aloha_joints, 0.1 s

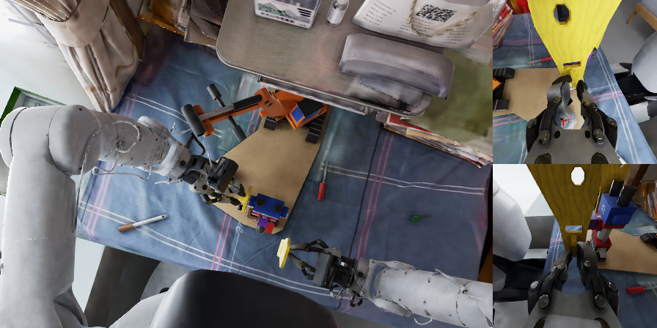R joints 5 -46 -75 -103 -40 3 -57, 218 -92 140, 5 98 -18, 100 -5 0, 8. L joints -13 -75 77 -86 27 -14 58, 303 52 142, -20 -89 -41, -98 20 4, 9. Camera 218 8 1192, 16 4 -99, 27 -96 0
[-0.224, -1.302, 1.339, -1.507, 0.464, -0.242, 1.009, 0.07, 0.083, -0.802, -1.305, -1.796, -0.702, 0.058, -0.993, 0.07]

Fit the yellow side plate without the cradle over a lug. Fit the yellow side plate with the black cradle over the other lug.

[-0.220, -1.307, 1.331, -1.511, 0.449, -0.242, 0.998, 0.00, 0.083, -0.802, -1.305, -1.796, -0.702, 0.058, -0.993, 0.00]
